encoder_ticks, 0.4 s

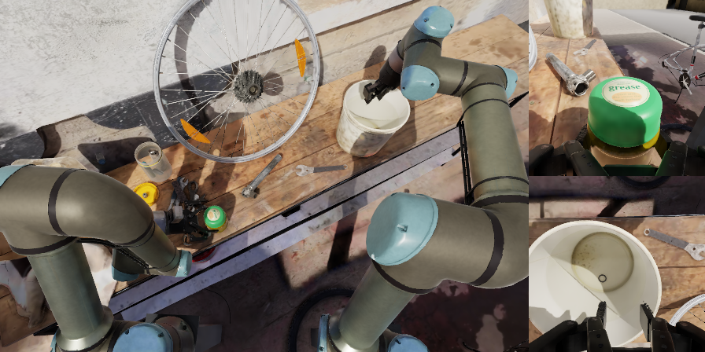R joints 78 -65 70 -104 -84 -38, 728 -293 269, 17 8 -98, -46 89 -1, 41. L joints 88 -55 149 -213 -145 -123, 372 208 34, 25 -83 -51, -96 -28 0, 73. Camera 72 40 991, 45 0 -90, 4 -100 1
2936,1309,2842,865,1095,1614,41,3046,1418,3744,-377,404,646,73

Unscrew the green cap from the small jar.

3049,1209,2994,831,1067,1643,80,3046,1418,3744,-377,404,646,33
